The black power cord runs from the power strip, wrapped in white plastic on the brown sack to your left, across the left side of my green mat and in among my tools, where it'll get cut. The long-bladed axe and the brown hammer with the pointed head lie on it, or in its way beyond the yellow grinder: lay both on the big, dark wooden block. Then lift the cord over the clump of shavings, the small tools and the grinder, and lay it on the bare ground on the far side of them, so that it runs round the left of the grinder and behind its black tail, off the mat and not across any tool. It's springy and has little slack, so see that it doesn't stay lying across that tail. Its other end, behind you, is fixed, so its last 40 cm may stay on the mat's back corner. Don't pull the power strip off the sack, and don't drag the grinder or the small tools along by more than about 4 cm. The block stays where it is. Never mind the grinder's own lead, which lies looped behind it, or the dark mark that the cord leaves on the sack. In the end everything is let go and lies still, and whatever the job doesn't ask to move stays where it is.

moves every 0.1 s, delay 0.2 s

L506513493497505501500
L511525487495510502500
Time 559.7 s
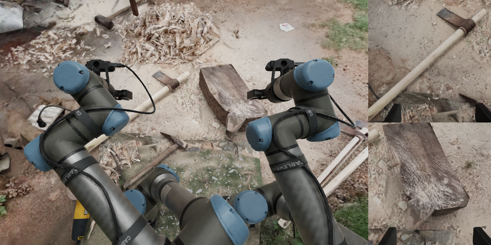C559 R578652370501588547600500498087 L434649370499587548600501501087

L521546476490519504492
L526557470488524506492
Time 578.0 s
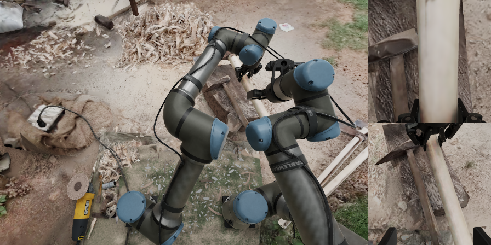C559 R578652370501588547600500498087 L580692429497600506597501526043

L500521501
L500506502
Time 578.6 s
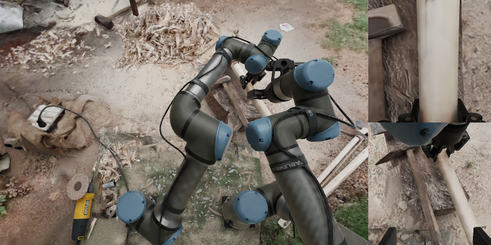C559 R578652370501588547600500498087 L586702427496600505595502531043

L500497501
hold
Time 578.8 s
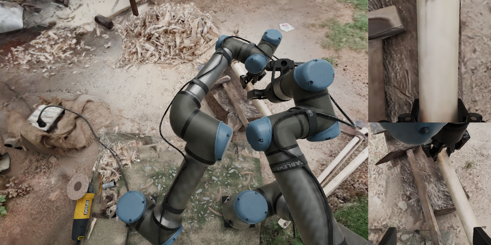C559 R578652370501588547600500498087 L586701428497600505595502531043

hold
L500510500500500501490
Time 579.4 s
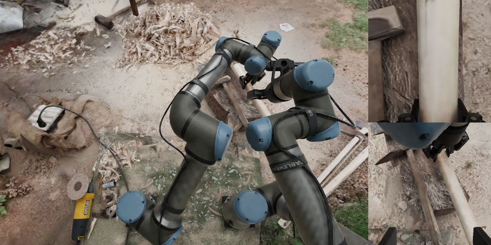C559 R578652370501588547600500498087 L586705428495600506595503531043

L500515499
L501512499
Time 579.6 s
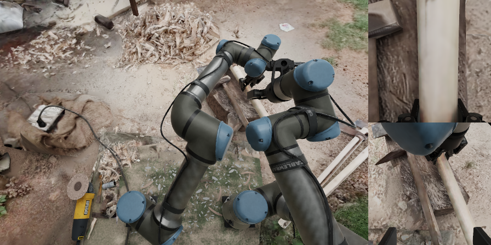C559 R578652370501588547600500498087 L586708428494600505595504531043

L500513499
L500510499
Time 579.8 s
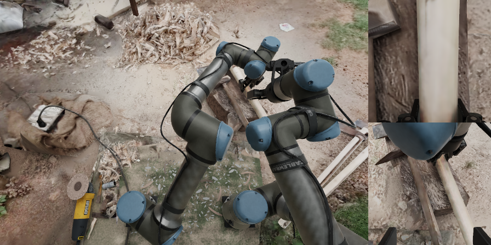C559 R578652370501588547600500498087 L586710428494600505595504530043

L500507499
L501503500500500500528
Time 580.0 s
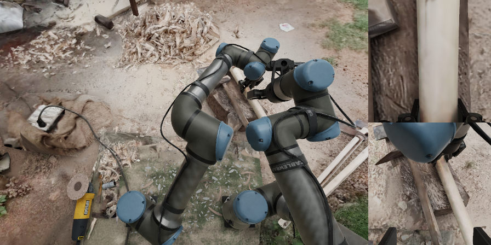C559 R578652370501588547600500498087 L586712428494600505595504530043

L500502500499500500528
L500502500499500500528
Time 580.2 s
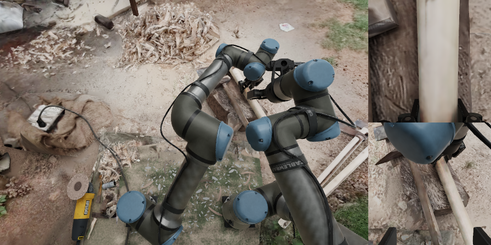C559 R578652370501588547600500498087 L586712428494600505595504530043

L500502499499500500521
L499504499500500501509
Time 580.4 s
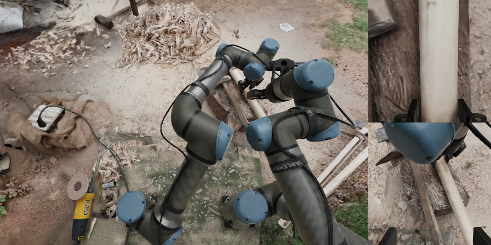C559 R578652370501588547600500498087 L586712428494600505595504530056

L500503500
hold
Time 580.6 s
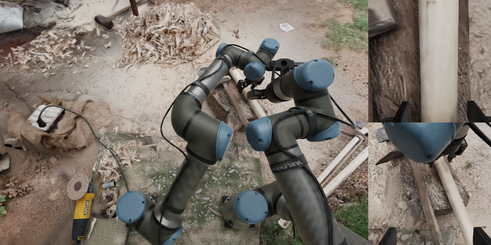C559 R578652370501588547600500498087 L586712428494600505595504530071

hold
hold
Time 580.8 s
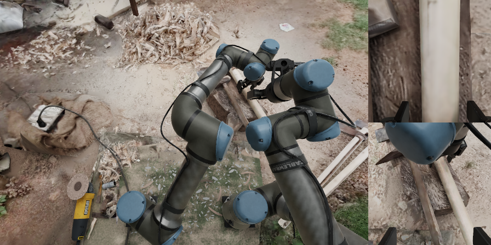C559 R578652370501588547600500498087 L586713428493600505595505530071

hold
L500485499
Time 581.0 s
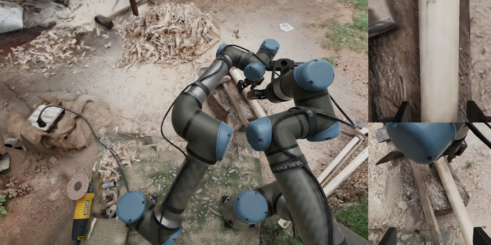C559 R578652370501588547600500498087 L586713428493600505595505530071

L500471499
L493450497
L486440495
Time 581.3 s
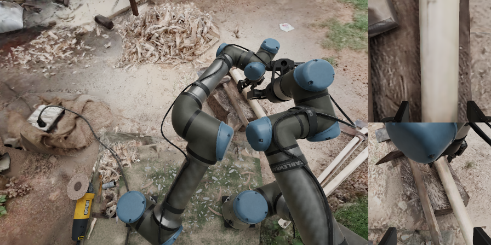C559 R578652370501588547600500498087 L586710428493600505595505530071

L462450486499501499500
L444466479
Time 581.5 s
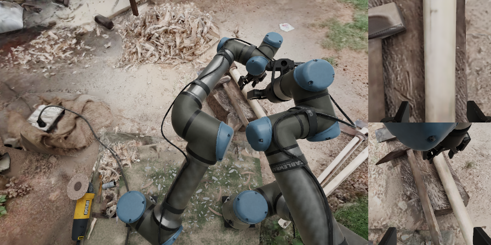C559 R578652370501588547600500498087 L584699426493600505595505530071

L429486472499502498495
L429492472500502498495
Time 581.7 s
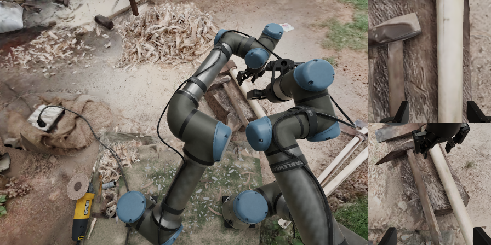C559 R578652370501588547600500498087 L578693424493600504595505530071

L428497472499502498493
L428497472
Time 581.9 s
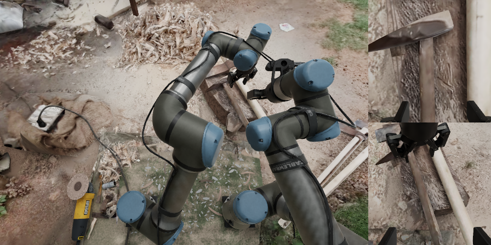C559 R578652370501588547600500498087 L562691418495600503596504528066

L429497472499501498495
L430498472499502498500
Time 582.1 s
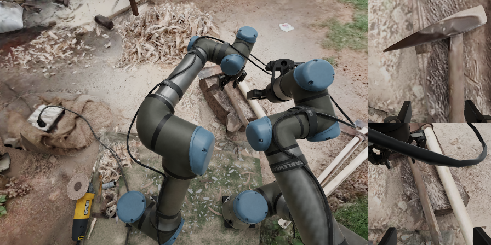C559 R578652370501588547600500498087 L552690414496600503596503528065

L431499471
L430500469499502499500
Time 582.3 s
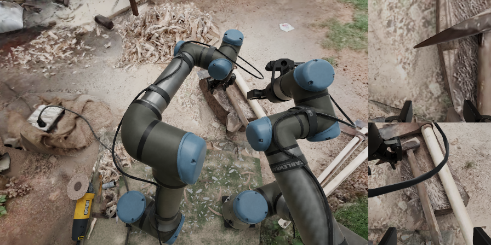C559 R578652370501588547600500498087 L536690407497600502596502527061

L431503467
L432504466499501499500
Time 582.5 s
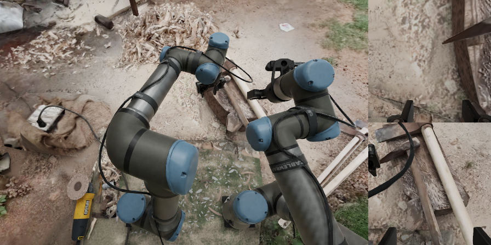C559 R578652370501588547600500498087 L523690402498600501597502526061

L432506464499501499493
L432507463499501499493
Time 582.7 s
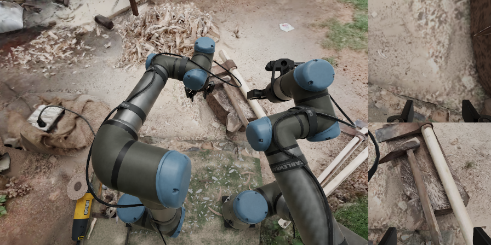C559 R578652370501588547600500498087 L511691395498600500597502525061

L433510461499501499491
L436511461
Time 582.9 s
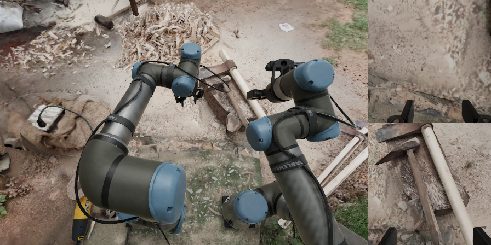C559 R578652370501588547600500498087 L502692390499600500597501525058

L437513459499501499495
L439514458
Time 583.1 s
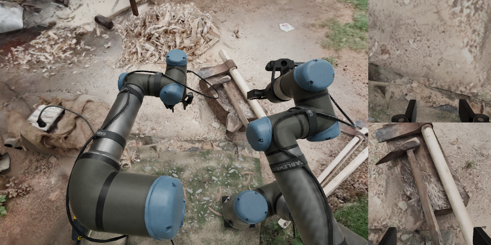C559 R578652370501588547600500498087 L489694383499600499597501524053

L439516456499501499495
L441518455
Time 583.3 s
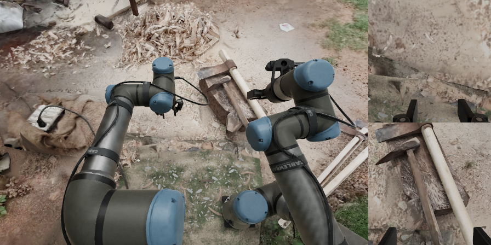C559 R578652370501588547600500498087 L478696376500600498597501524051

L442520454499500500495
L444521453
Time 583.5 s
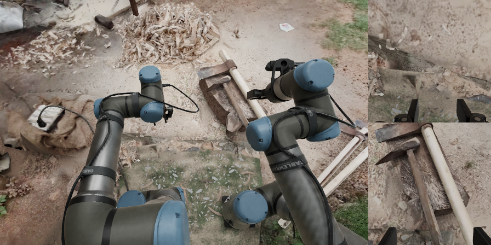C559 R578652370501588547600500498087 L467700368500600498597500523048

L444521453499500500495
L444522452
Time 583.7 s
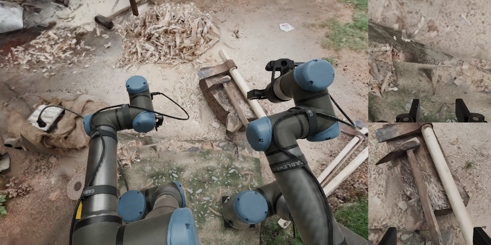C559 R578652370501588547600500498087 L454704357500600497597500523044

L443522452499500499495
L443522451
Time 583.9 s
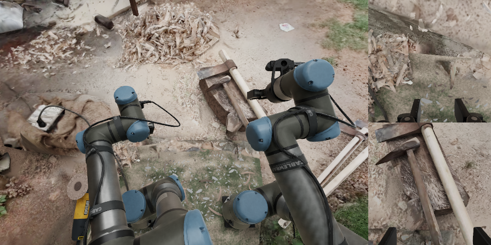C559 R578652370501588547600500498087 L446707351501600497597500523043

L444521452499500500495
L447521454
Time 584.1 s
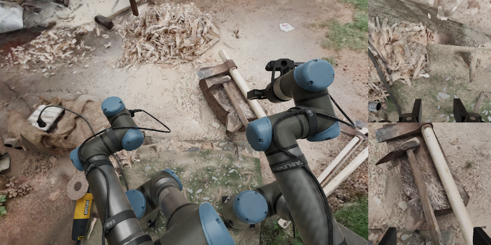C559 R578652370501588547600500498087 L436711342501600496597500523041

L458517464
L467513472499500500500
